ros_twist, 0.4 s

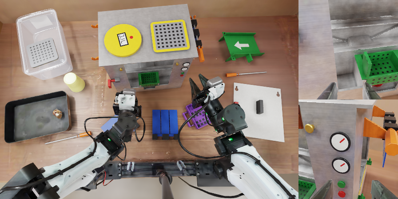R 310 -137 217, 93 36 -7, 37 -93 1, 34. L 293 102 140, 95 -11 -30, -11 -99 1, 24. Camera 64 30 783, 30 0 -96, -2 -100 -1

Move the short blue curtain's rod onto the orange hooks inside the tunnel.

right_twist: {linear: {x: 0.013, y: -0.040, z: 0.028}, angular: {x: -0.02, y: 0.02, z: -0.48}}
right_gripper: {position: 0.034}
left_twist: {linear: {x: -0.057, y: 0.080, z: 0.040}, angular: {x: -0.08, y: -0.07, z: -0.66}}
left_gripper: {position: 0.024}
